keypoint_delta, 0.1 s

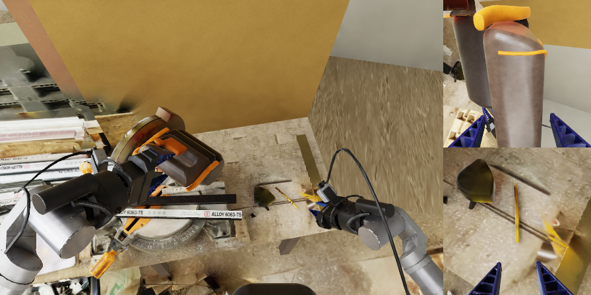R 298 1082 391, -44 74 51, 76 0 65, 35. L -131 702 354, 50 56 67, 33 -83 44, 64. Camera 1196, -1 87 50, 100 1 0

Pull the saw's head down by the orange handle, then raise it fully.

R500500500503501503497501497 L497498497501497501498504496
